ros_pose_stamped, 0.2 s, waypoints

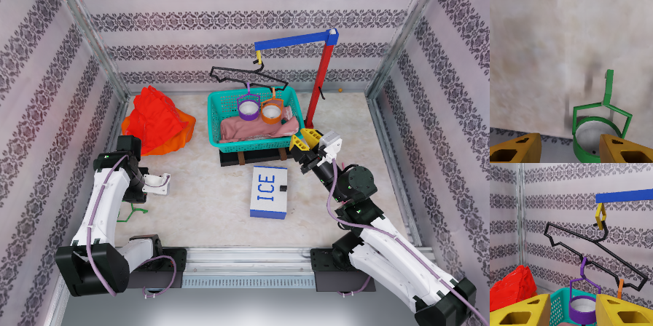R 246 -135 370, 79 57 24, 58 -81 1, 26. L 188 346 150, 13 18 -98, -99 -3 -14, 34. Camera -164 -4 945, 50 2 -87, 0 -100 -2
right_pose: {position: {x: 0.2459, y: -0.1349, z: 0.3699}, orientation: {x: -0.586, y: -0.193, z: -0.751, w: 0.236}}
right_gripper: {position: 0.0257}
left_pose: {position: {x: 0.1877, y: 0.3455, z: 0.1502}, orientation: {x: -0.717, y: 0.688, z: 0.013, w: 0.110}}
left_gripper: {position: 0.0340}

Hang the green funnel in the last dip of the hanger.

right_pose: {position: {x: 0.2476, y: -0.1367, z: 0.3693}, orientation: {x: -0.588, y: -0.190, z: -0.751, w: 0.233}}
right_gripper: {position: 0.0259}
left_pose: {position: {x: 0.1619, y: 0.3547, z: 0.1412}, orientation: {x: -0.702, y: 0.703, z: 0.073, w: 0.087}}
